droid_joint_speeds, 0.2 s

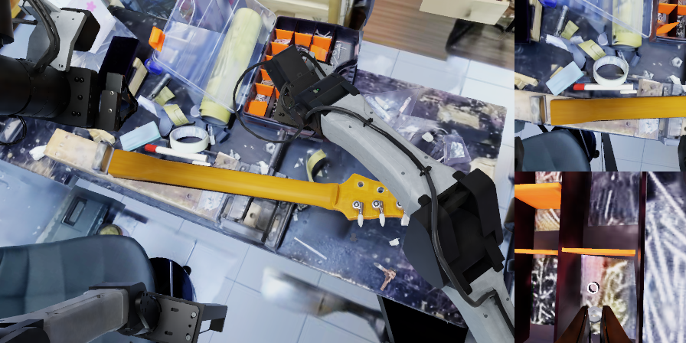R joints 45 152 137 -49 11 48, 455 98 41, 45 17 -88, -4 -98 -21, 10. L joints 12 78 98 -84 7 12, 278 350 314, 45 -2 -89, -2 -100 1, 98. Camera 70 40 721, 32 16 -93, 20 -97 -10

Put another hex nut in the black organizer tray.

[0.01, 0.01, 0.02, 0.00, 0.01, -0.02, 1.00, 0.00, 0.00, 0.00, 0.00, 0.00, 0.00, 0.00]
